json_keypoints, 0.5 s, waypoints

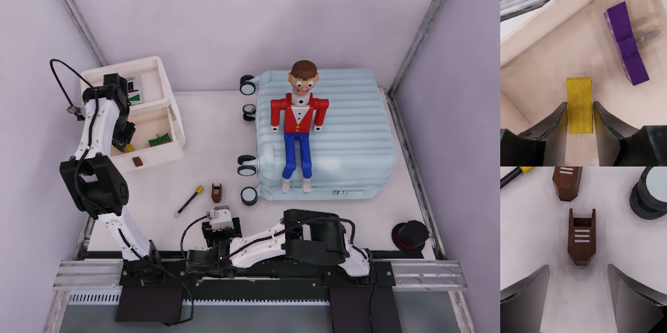R 140 99 49, 91 13 -40, 15 -99 1, 58. L 361 420 193, 10 50 -86, 96 -27 -4, 23. Camera -198 -24 971, 52 4 -85, 1 -100 -4
{"right": {"points": [31.4, 83.0, 97.4, 134.3, 137.3, 48.5, 145.8, 60.3, 49.3]}, "left": {"points": [348.6, 360.3, 296.6, 381.8, 414.1, 192.4, 340.3, 425.5, 193.9]}}

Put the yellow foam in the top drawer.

{"right": {"points": [33.1, 83.8, 103.9, 138.7, 136.9, 59.9, 149.0, 59.6, 60.3]}, "left": {"points": [347.9, 360.5, 295.2, 397.4, 409.1, 191.3, 330.4, 428.2, 191.7]}}
